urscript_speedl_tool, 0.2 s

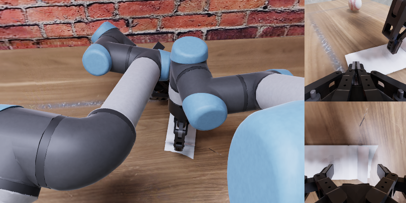R 75 766 520, -1 100 -5, -15 -5 -99, 85. L 78 776 657, 76 52 -39, -46 1 -89, 1. Camera 799, 0 77 64, 100 0 0

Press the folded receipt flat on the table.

speedl(in_tool([0.002, -0.006, 0.008, -0.02, 0.00, 0.00]), a=5) # right
rq_move(0) # right
speedl(in_tool([0.000, 0.000, 0.000, 0.00, 0.00, 0.00]), a=5) # left
rq_move(255) # left
